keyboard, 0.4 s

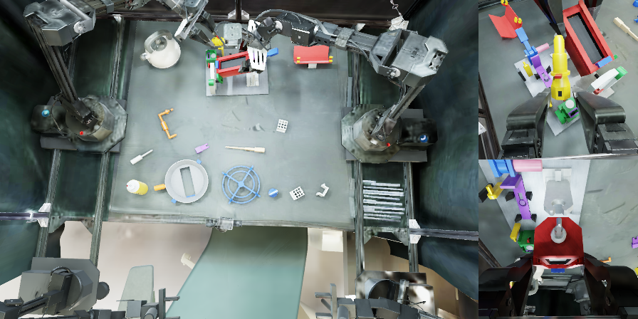R 8 874 477, -50 87 -2, 3 -1 -100, 52. L -77 890 561, 72 57 -40, -47 -2 -88, 27. Camera 1016, 0 98 18, 100 0 0

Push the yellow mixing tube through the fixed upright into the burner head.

R> a1 j4 x41 L> d2 r8 w4 i4 e4 x27
